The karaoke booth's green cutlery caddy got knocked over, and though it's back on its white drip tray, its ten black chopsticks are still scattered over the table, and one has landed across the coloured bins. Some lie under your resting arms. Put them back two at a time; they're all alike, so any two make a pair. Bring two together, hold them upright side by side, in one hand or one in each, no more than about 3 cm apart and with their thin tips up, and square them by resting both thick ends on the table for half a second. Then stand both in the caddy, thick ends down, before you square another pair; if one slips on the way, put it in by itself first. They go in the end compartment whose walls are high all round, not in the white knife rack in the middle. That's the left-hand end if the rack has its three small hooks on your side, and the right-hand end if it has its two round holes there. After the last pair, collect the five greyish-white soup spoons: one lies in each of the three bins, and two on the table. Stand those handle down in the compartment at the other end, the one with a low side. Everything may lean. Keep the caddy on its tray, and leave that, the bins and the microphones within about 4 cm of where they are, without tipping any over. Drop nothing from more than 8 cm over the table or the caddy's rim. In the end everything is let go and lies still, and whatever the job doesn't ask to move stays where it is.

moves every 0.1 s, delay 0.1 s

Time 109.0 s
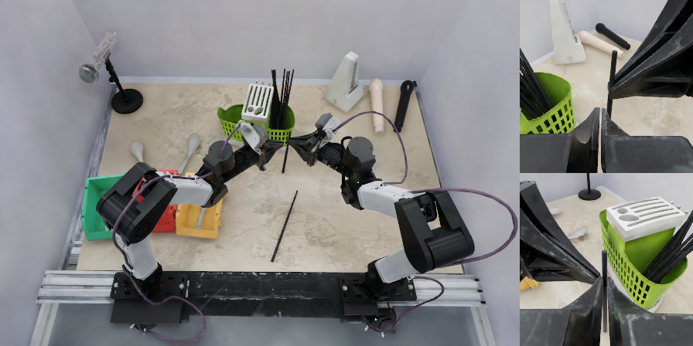C562 R523690379419497558558499581004 L519695379582495557557500418000

R501508499496500498496 L500495499
R501508500496500499496 L500495499
R501508500497500499496 L500497499
R500507500497500499496
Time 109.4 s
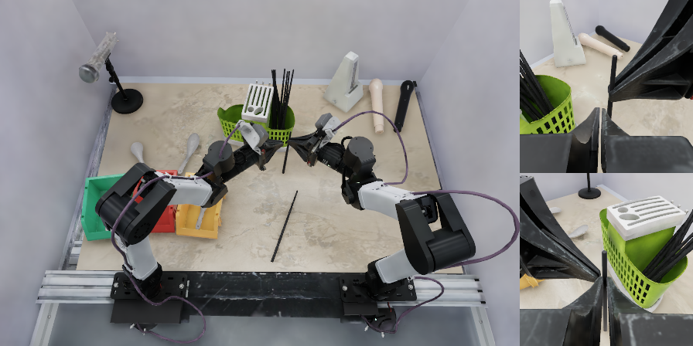C562 R523690379419498558558499581004 L519693379582494557557500418000

R501507500497500499496
R500507500497500499496 L500503501
R500507500497500499496 L500503501
R500507500497500499496 L500503501
R500507500497500499496 L500503501
R500507500497500499496 L500503501
R500507500497500499496 L500503501
R500507500497500499496 L500503501
R501504499495500499496 L497514499494498504514
R501501499493500498496 L494525498489496508505
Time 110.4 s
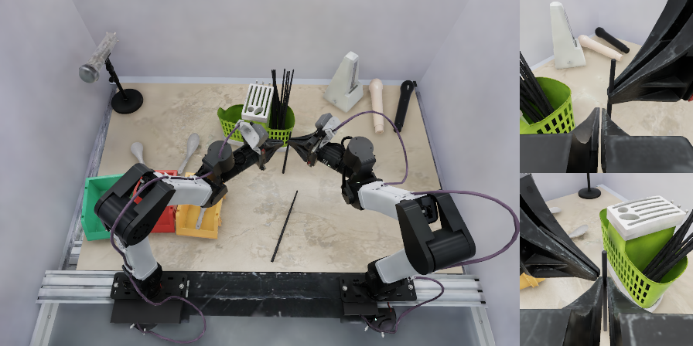C562 R523690379419498558558499581004 L519693379582494557557500418001

R500487498492499498496 L489534493483494513530
R499472498493498498496 L485537488480492515522
R502458498497497500496 L483535483479491516521
R505445499502496502496 L482535481478490517500
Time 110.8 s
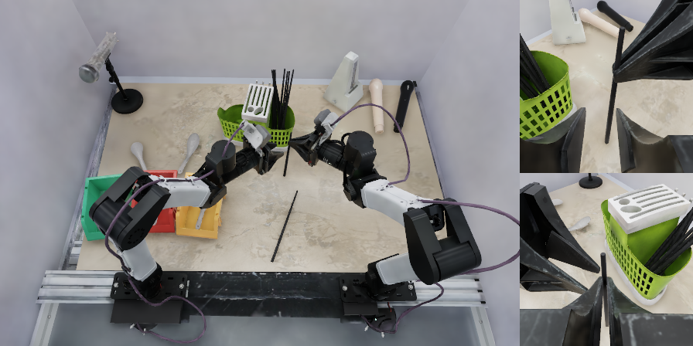C562 R524691377419512557558508581005 L516701376578514561562495422030

R503444501507496504496 L485531486482491514500
R510437505513496506496 L486532486481491514500
R515430507518495507496 L487529486481491514500
R512429509521495508496 L490520490485492511500
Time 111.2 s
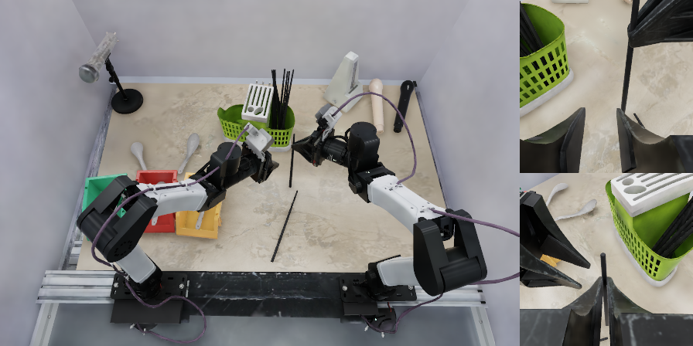C562 R528691376419519555558516580005 L513710371572533561567491426030

R505429509523496508496 L494506495491494506500
R508430508524495507496 L497502497491493506500
R518430510525495507496 L499503494488492508500
R517430511525496507496 L501500495490493507500
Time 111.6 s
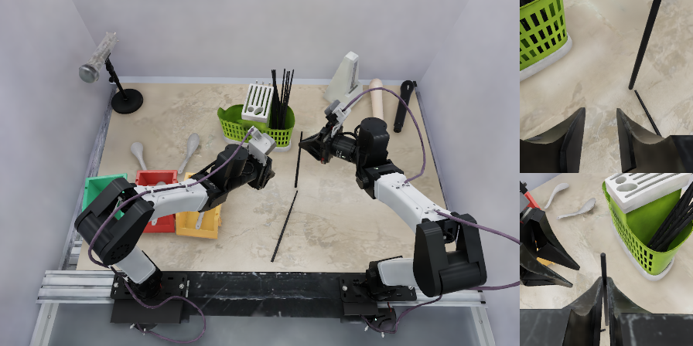C562 R533689377418519554557519580005 L512714368565546560571489431030

R522429512526496506496 L501503492488493508500
R523430511526495505496 L499510491486492511500
R530430512526496505496 L502512490483491513500
R523434512526497504496 L502511493487493510500
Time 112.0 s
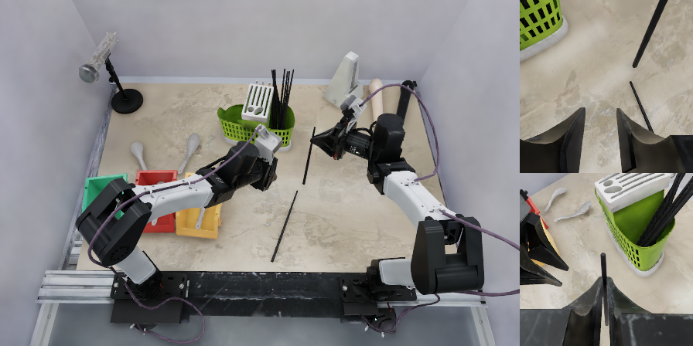C562 R544685380419515557558519579004 L514712365559558557575487435030

R521438511525496502496 L501520491484492512500
R520439511525495501496 L498527488481491515500
R526439513525496501496 L503526487479490517500
R528444515523498500496 L505523485478490518500
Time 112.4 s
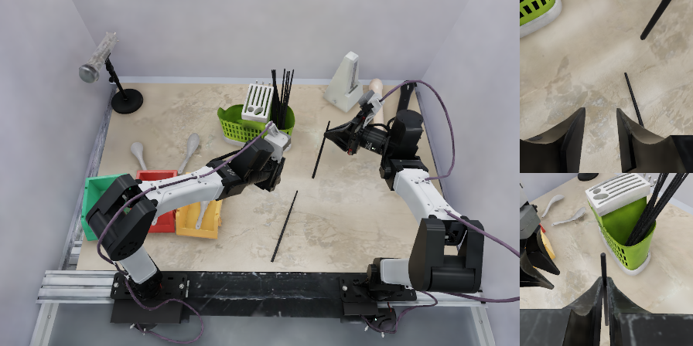C562 R551681381419511557558518579004 L516716363550570551579486441030

R523449512522497499496 L502525482478490519500
R518449511522497499496 L498526481477490520500
R517450510522497498496 L497527481477489521500
R517452510522497498496 L496526480476489521500
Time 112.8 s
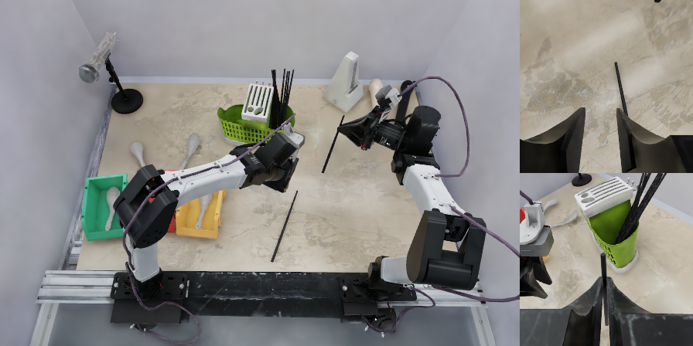C562 R558680383419510558559520578004 L521720359537584539585487449030

R517451510522496497496 L496524480477490522500
R518451510522496497496 L496524478477490522500
R518451510523496496496 L496522477477491522500
R518453509522497496496 L499523479478492520500
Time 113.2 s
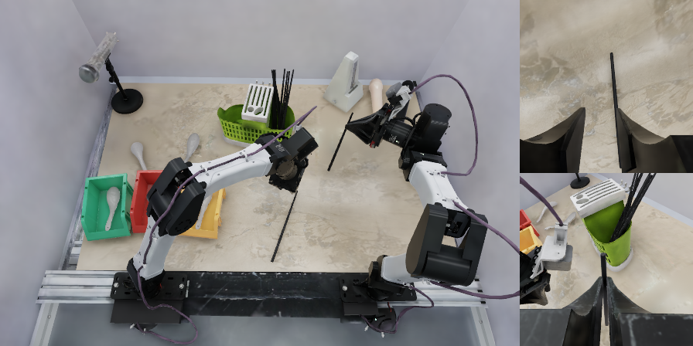C562 R564679385419508558559520578004 L526725357519595524591492459030

R517454509522497495496 L500523481479493518500
R518454509522497495496 L501526486483495514500
R518454510522497494496 L501528490487496512500
R514456508522497494496 L496521490490497509500
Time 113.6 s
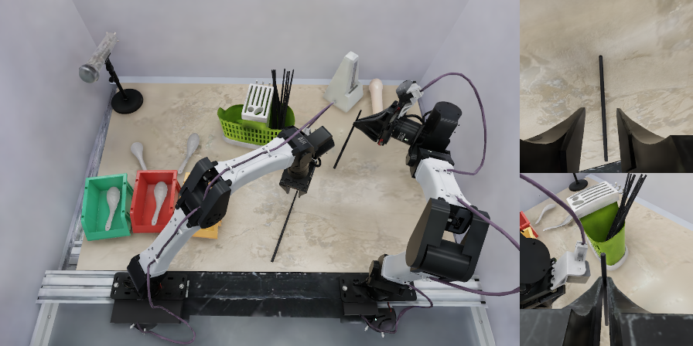C562 R568677386419507559559521578004 L530730357510599514593495463030

R513457509522498494496 L496521491493498508500
R512458508521498494496 L495521492494499507500
R512457509522498493496 L497520495496500505500
R511457509522498493496 L497522495496500505500
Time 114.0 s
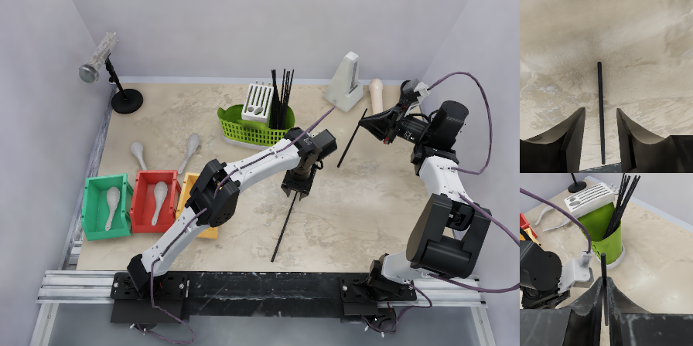C562 R571677387420506559559522578004 L531735356507599511593497464030

R508456508522498492496 L495521494495500506500
R506458507522498492496 L495521494496500506500
R506458507522498492496 L495521494496500505500
R506460506521498493496 L494518493496500505500
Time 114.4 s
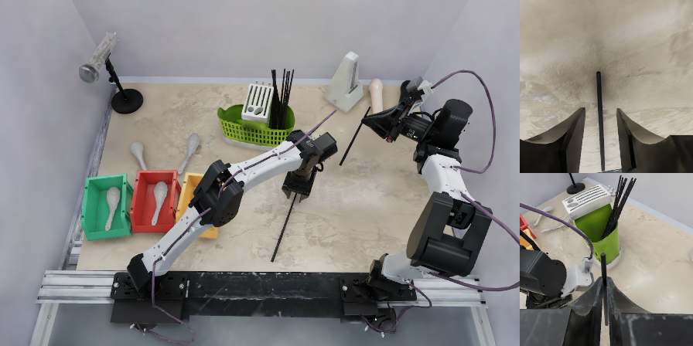C562 R572676387420506559559521578004 L531739356505599509593499464030

R506460506521498493496 L495516494496500505500
R505460507521498492496 L495519494496500505500
R505460507521498492496 L495519494496500505500
R504460507521498492496 L495515494496500505500
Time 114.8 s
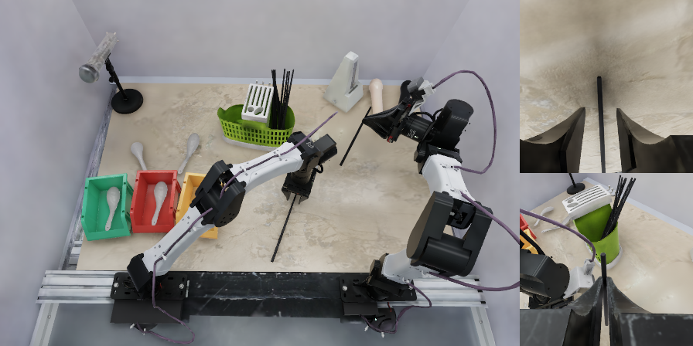C562 R573676387420506559559521578004 L530741356503600508593500464030

R504461506521498492496 L496510495497500504500
R504465506520498493496 L496508495497500503500
R503472504518499494496 L495507494497500504500
R502479503515499494496 L495508494497500504500
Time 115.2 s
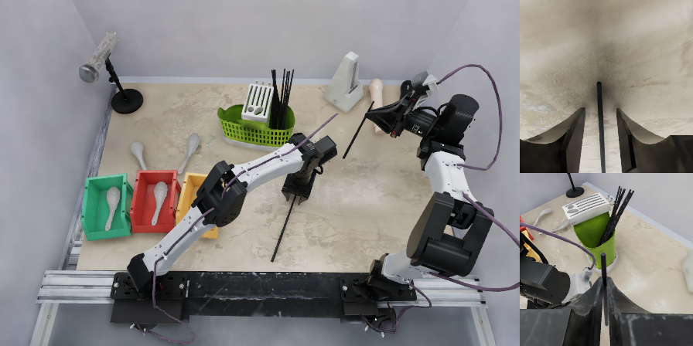C562 R574670388419503558558513580004 L531742356503600508593500464030

R501484502511500496496 L495507494497500503500
R501488502509500496496 L496507495497500503500
R501491502507500497496 L496507495498500503500
R500493501505500498496 L496506496498500503500
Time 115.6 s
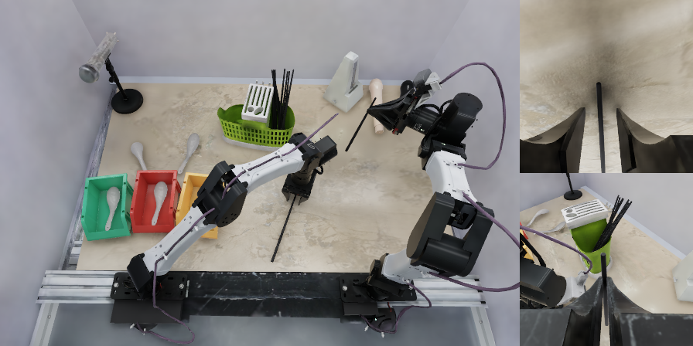C562 R574668389418501558558506581004 L531742356503600508593500464030

R500495501504501498496 L496506496498500502500
R500497500 L496506496
L496506496
L496506497
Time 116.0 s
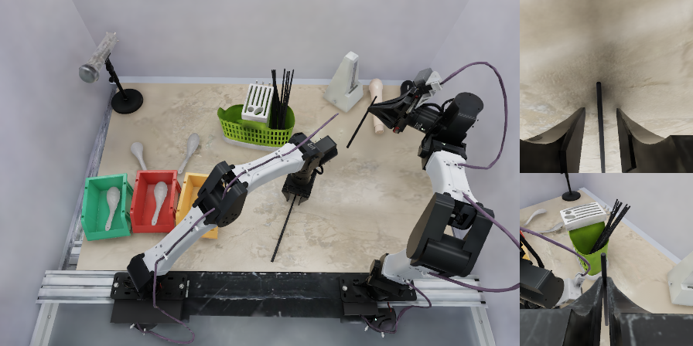C562 R574666389418500558558503582004 L531742356502600507593500464030

L496506497
R500502501 L496506497
R500503501 L496506497
R500503501 L496506497
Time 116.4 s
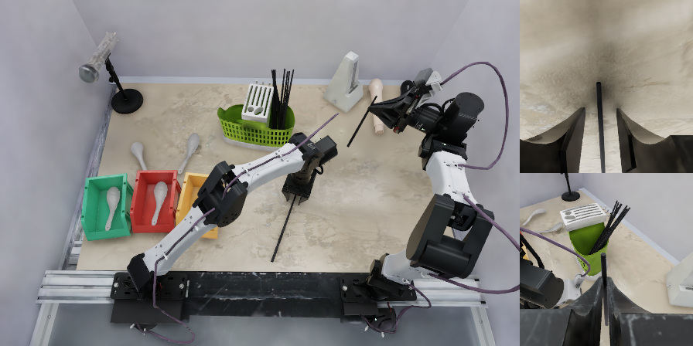C562 R574666388418500558558501582004 L531742356502600507593500464030

R500503500 L496506497
R500503500 L496506497
R500503500 L496506497
R500503500 L496504497
R500502500 L496502497
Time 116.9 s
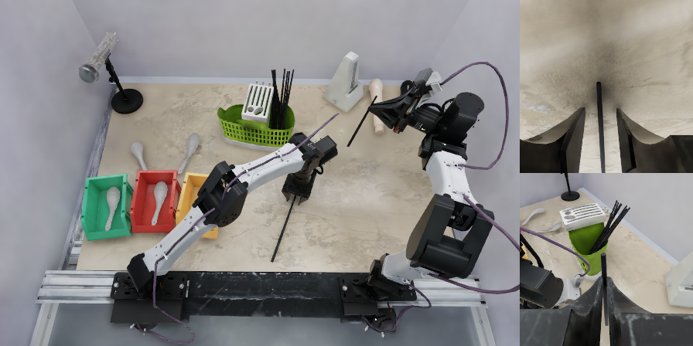C562 R574666388418500558558501582004 L531742356502600507593500464030

R500502500 L496502497499500502470
L496502497499500502470
L496502498500500502480
L495502501
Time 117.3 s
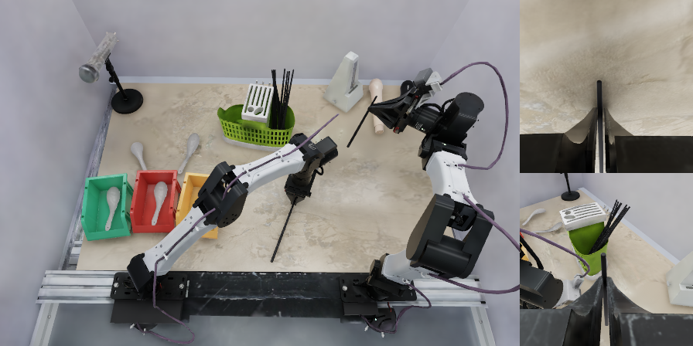C562 R574666389419501558558502581004 L531742355503600506593499464004

L495502501
L495502501
L491494498
L487486495500500503496
L481471491
L479456490
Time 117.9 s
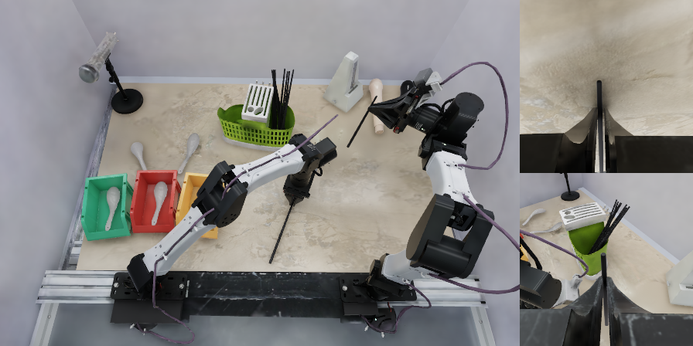C562 R574666389419501558558502581004 L529742353500600504593501464004

L482449492
L489442498505500496496
L500445506508500492496
L503452508508500491496
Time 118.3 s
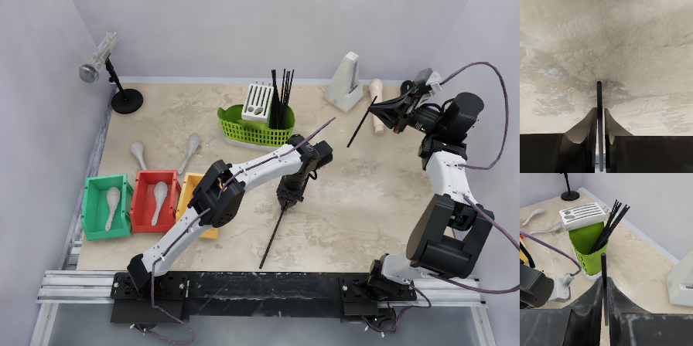C562 R574666389419501558558502581004 L522737348494600499593505464004

L505460509508499492496
L505467509507500493496
L505469509507500493496
L505469509507500493496
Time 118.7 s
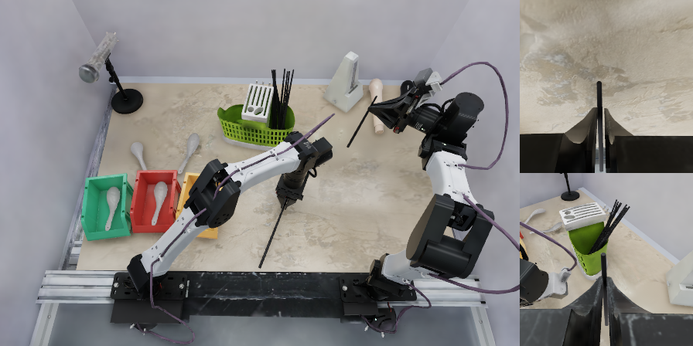C562 R574666389419501558558502581004 L522735348495600500593505464004

L505470509507500494496
L505473509506500494496
L504482507504500496496
L503491505502500497496
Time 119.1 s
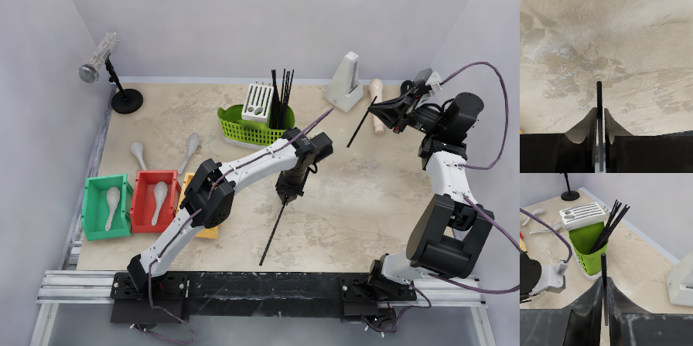C562 R574666389419501558558502581004 L523728350500600505593502464004

L503497504
L502500503
L502500502
hold
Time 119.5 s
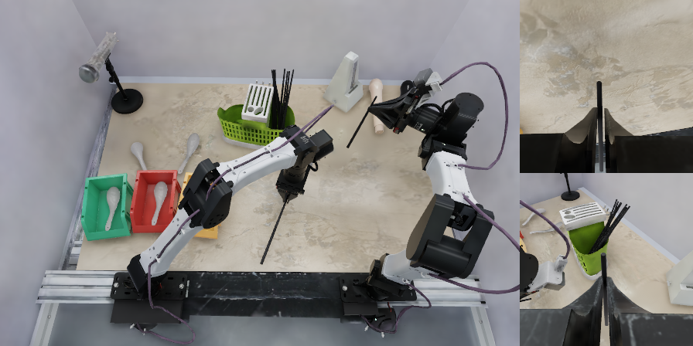C562 R574666389419501558558502581004 L524727350501600506593501464004

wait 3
R498500501 L503496504503501498496
R497500501500501500496 L504492507505502496496
R491500501500502500496 L504480512510505493496
R486500500501503500496 L504468517514506490496
R479499498501503500496 L502457518517507487496
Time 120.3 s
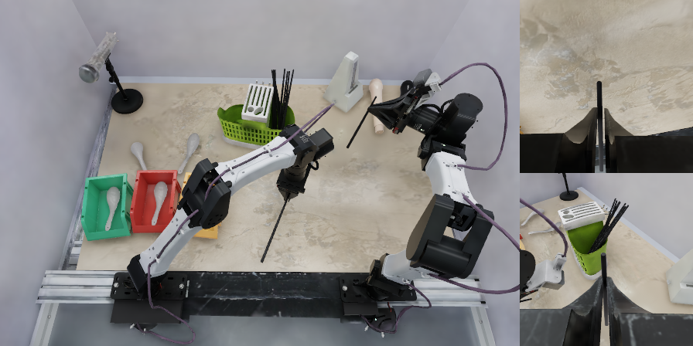C562 R572667389420501559559503580004 L524724352505599510592500461004

R476498497502503500496 L503452520519508485496
R482497499503503500496 L502464518516506488496
R481499500502503500496 L502467520516506488496
R480500501502503500496 L502469522517506488496
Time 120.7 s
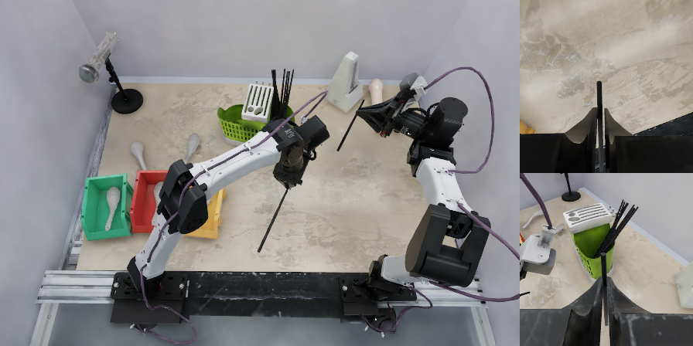C562 R565668387420501560560503580004 L525708355521595525589493455004

R482499501 L500479518514505491496
R479499500 L502471520516506488496
R478498500502502500496 L503464521519506486496
R472499498 L502461522521507484496
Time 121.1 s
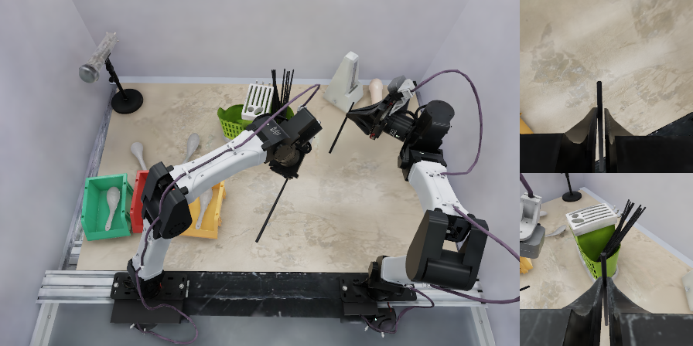C562 R559670386421502561561505579004 L524700358531588535585491448004

R470498497 L503456524522507482496
R471497496 L505454525524507481496
R472495496502503500496 L506456526524508481496
R473493496502503500496 L507460524524509481496
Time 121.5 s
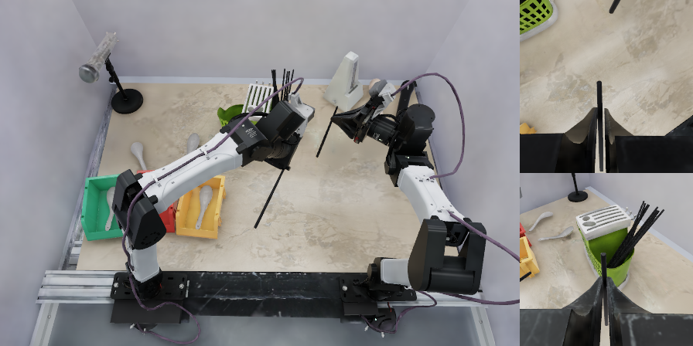C562 R548672384420502560560505580004 L522687363546574549580489441004

R473492495502503500496 L508461523523509481496
R473494496502503500496 L508460522524510480496
R472496496502503500496 L509459520524510479496
R473499498503503500496 L509459519525511478496
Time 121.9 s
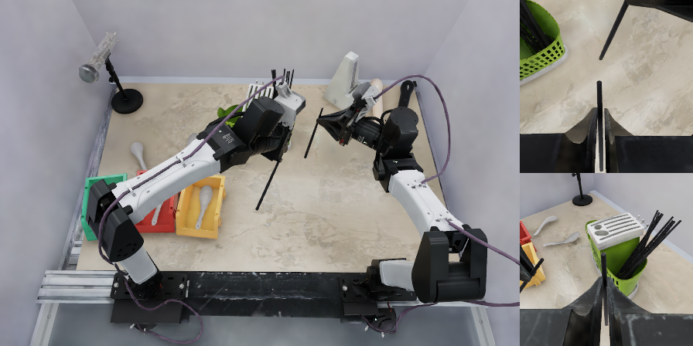C562 R538670381420501559559503580004 L520677367559557558575490435004

R474500498504502500496 L509458518525511478496
R477502500504502500496 L509460517526511478496
R479501501506501501496 L509461516527511478496
R483502503507501501496 L507465513527512478496
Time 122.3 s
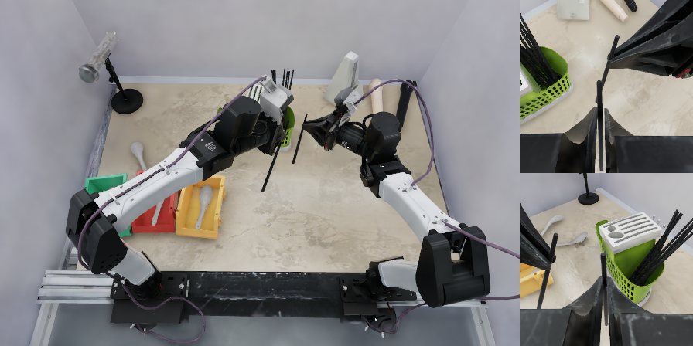C562 R530673379419503559559504581004 L519670372570534562569491428004

R486506504507500501496 L505467512528512478496
R489510505507500501496 L503472511528511478496
R490511505507500501496 L501475510528510478496
R492511504507500501496 L501485508525509481496
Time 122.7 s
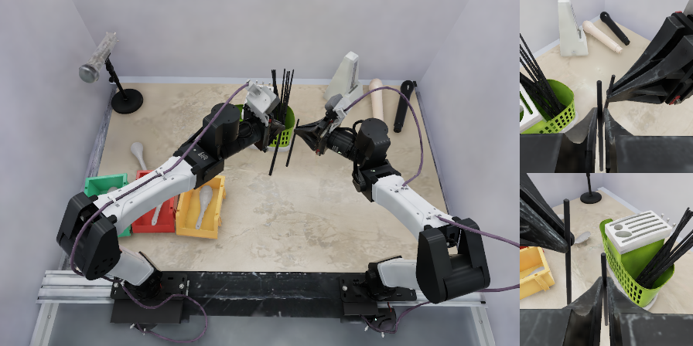C562 R526678379419502558559504581004 L518668376578511562562495422004

R492510504507500501496 L500494507523508483496
R493510504506500501496 L503510507517506488496
R494511504506500501496 L506528507511505492496
R495506504506500501496 L507529504507504496496
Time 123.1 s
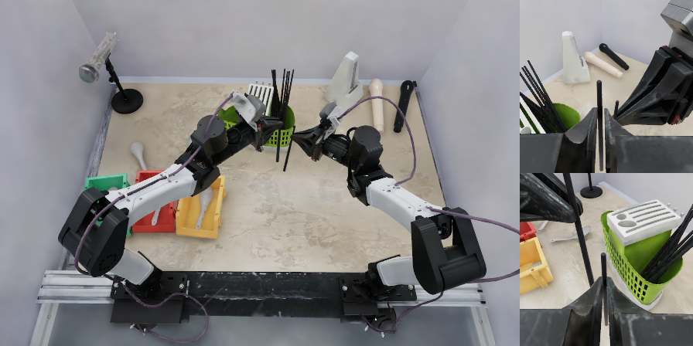C562 R525685379419503558558504581004 L517670379580494559559499419004

R496505504506500501496 L506532502505503497496
R496503503506500501496 L505529500504502498496
R496504503506500501496 L505530500503502498496
R496502503505499501496 L504526499
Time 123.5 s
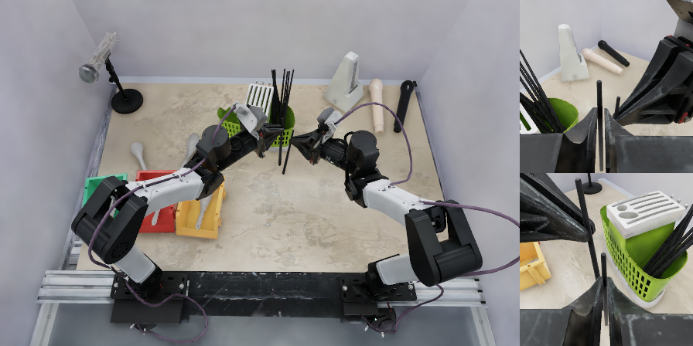C562 R524689378419503559559504581004 L518679380581493559559499419004

R496501503505499501496 L504523499502502499496
R496499503506499501496 L503520498503502499496
R497501502505499501496 L503521497503502499496
R497502502504499501496 L503524497
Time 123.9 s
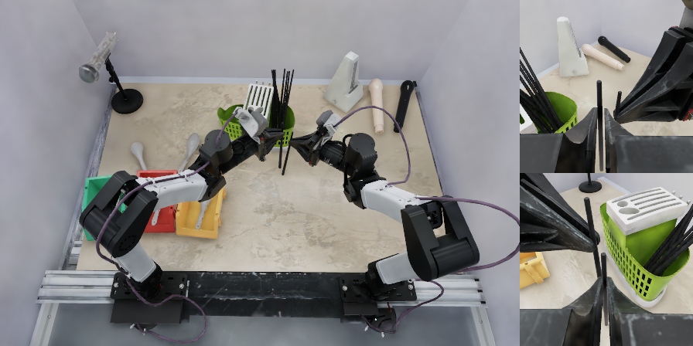C562 R524691379419502559559503581004 L518683380581493559559499419004

R497503502503499500496 L503521497
R497504501 L502517497501501500496
R497506501 L502516496
R497507500 L502517496
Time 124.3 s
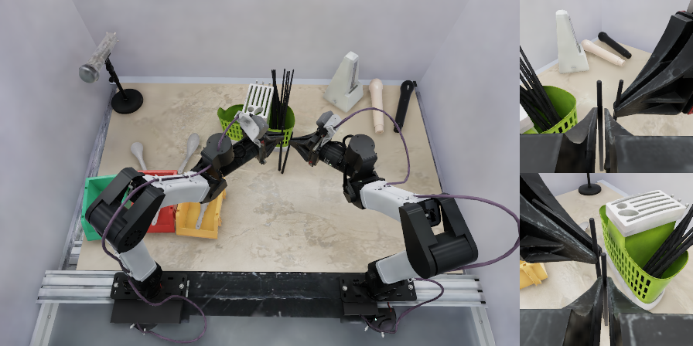C562 R524691379419501559559502581004 L519687380581494559559499419004

R497509500500499499496 L502520496500502501496
R497509500 L502521496
R497509500 L502518495
R497509500 L502515495
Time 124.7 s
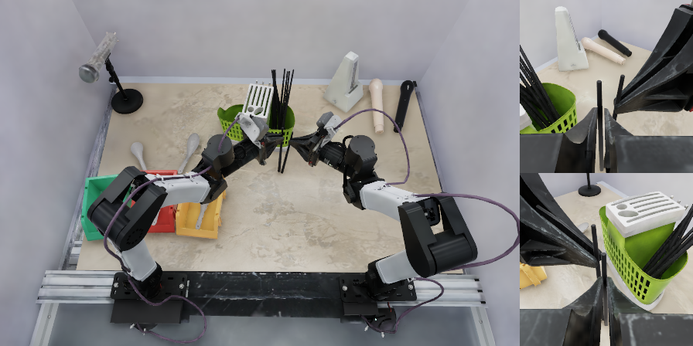C562 R524691379419500559559502581004 L519689380581495559559499419004

R497509500 L502513496
R497509500 L502512496
R497509500 L502512495
R498509500 L502512495
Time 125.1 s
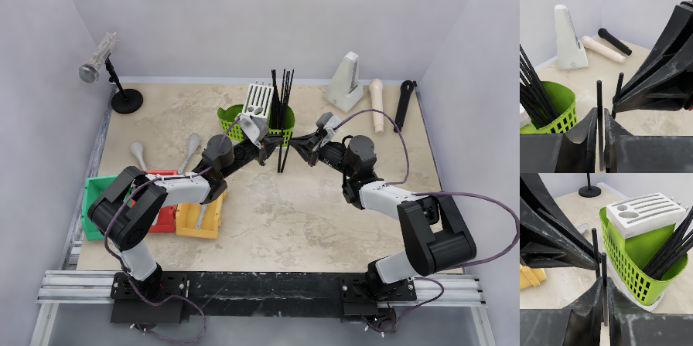C562 R523691379419499558558501581004 L518690380581495559559499419004

R499509499 L502511496
R500509499497500499496 L502507497
R501509499497500499496 L501507497
R501508499497500499496 L501507498
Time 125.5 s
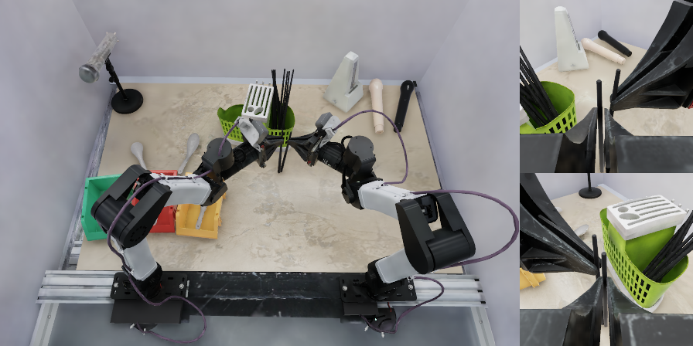C562 R523691379419498558558500581004 L519690380581492558558500419004

R501508499497500499496 L501507498
R501508499497500499496 L501507499
R501508499497500499496 L501507499
R501508499497500499496 L501507499
R501508499497500499496 L501507499
R501508499497500499496 L500506499
R501508499497500499496 L500506499
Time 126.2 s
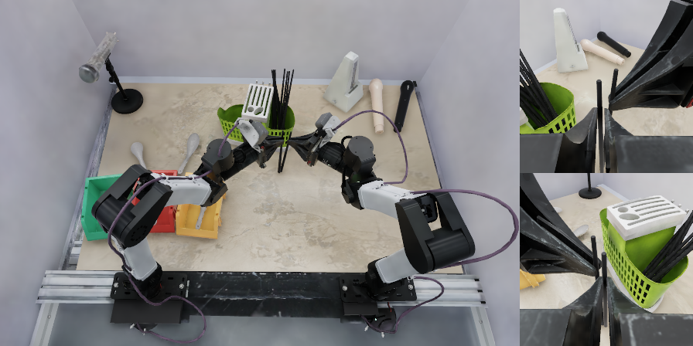C562 R523691379419498558558500582004 L519690380581492558558501419004

R500507499497500499496 L500506499
R500506499497500499496 L500506499
R500506499497500499496 L500506499
R500506499497500499496 L500506499
R500506499497500499496 L500506499
R500506499497500499496 L500506500
R500506499497500499496 L500506500
R500506499 L500505500
R500506499 L500505500
R500506499 L500504500
R500506499 L500504500
R500506499 L500504500
R500506499 L500504500
R500506499 L500504500
R500506499 L500504500
R500506499497500499496 L500504500
R500506499497500499496 L500504500
R500506499497500499496 L500503500
R500506499 L500503500
R500506499 L500503500
R500507499 L500506500
R500508499497500499496 L500508500
R500508499497500499496 L500508500
R500508499497500499496 L500508500
R500508499 L500508500
R500508499497500499496 L500508500
R500508499497500499496 L500508500
R500508499497500499496 L500508500
R500508499497500499496 L500508500
R500508499497500499496 L500508500
R500508499497500499496 L499508500
R500508499497500499496 L499508500
R500508499 L500508500
R500508499497500499496 L500508500
R500508499497500499496 L499508500
R501505499495500499496 L499506500497500502496
R501503498493500498496 L499504500495500503496
R502489498491500498496 L499490500494500504496
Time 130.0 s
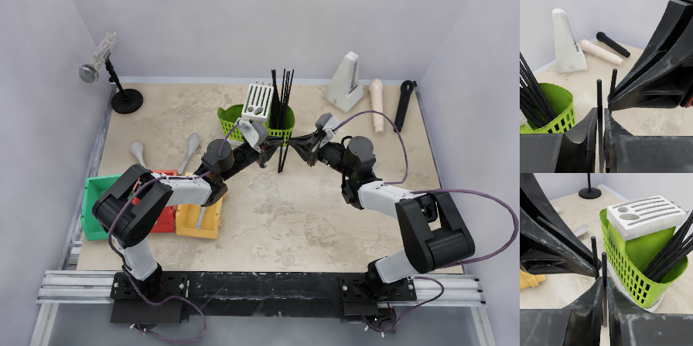C562 R523691379419498558558500582004 L519690379582492557558501418004

R502475498490500498496 L498477500493500505496
R503454500491500499496 L497456500493500504496
R503433502494500501496 L496435501496500502496
R502411506500500504496 L497414505499500498496
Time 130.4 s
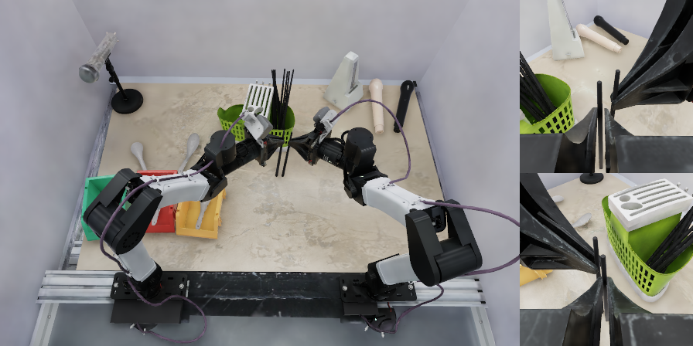C562 R524691378419515557558511580005 L519690379582510556557496418005

R502412508507500506496 L497415507506499494496
R502421507513500508496 L498417507512498489496
R501437503515500508496 L496429505515498487496
R501420507515499508496 L497410509515498487496
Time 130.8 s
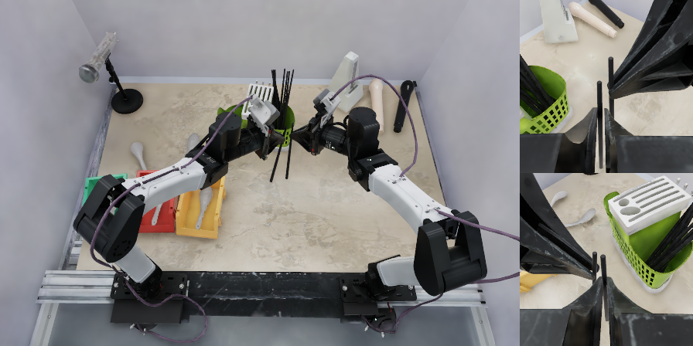C562 R525685378420523555559518579005 L519688378582523553556491418005

R500414509518499509496 L499405511517498485496
R499412511521500510496 L500401512519498483496
R499425508522500510496 L498410510521498483496
R499436505519500509496 L496421508520497484496
